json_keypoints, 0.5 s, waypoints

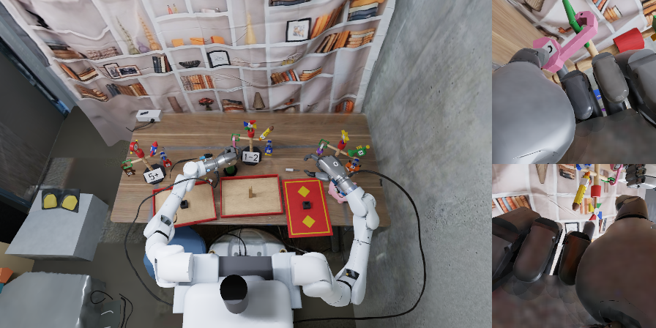R 461 -279 329, 40 65 -64, -85 1 -52, 38, tips -40 -141 234, -38 -188 234, -9 -140 134, 11 -142 126, 27 -153 114. L 674 54 148, 97 -20 -15, -17 -96 20, 12, tips -36 158 224, -36 177 224, -13 148 138, 9 151 137, 24 157 120. Camera -110 -33 1416, 47 2 -88, 0 -100 -2
{"right": {"points": [413.5, -357.3, 406.2, 486.0, -279.1, 344.0, 436.5, -278.8, 313.8], "thumb": [-39.9, -140.7, 234.3], "index": [-38.0, -188.2, 234.4], "middle": [-8.7, -140.2, 134.4], "ring": [11.1, -142.2, 126.1], "little": [27.2, -152.6, 113.7]}, "left": {"points": [558.3, 78.7, 165.8, 671.7, 39.0, 151.3, 677.1, 69.5, 144.8], "thumb": [-35.5, 157.5, 223.7], "index": [-36.1, 176.8, 224.4], "middle": [-13.1, 148.5, 138.4], "ring": [9.0, 150.5, 137.2], "little": [24.0, 157.3, 119.5]}}

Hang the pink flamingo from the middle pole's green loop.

{"right": {"points": [414.8, -358.4, 406.2, 485.8, -279.7, 343.3, 436.9, -279.0, 314.5], "thumb": [-40.2, -139.9, 234.4]}, "left": {"points": [555.6, 76.4, 158.4, 669.7, 41.8, 141.4, 673.2, 61.1, 137.3], "thumb": [-35.6, 157.4, 223.8], "index": [-36.3, 177.3, 224.6]}}
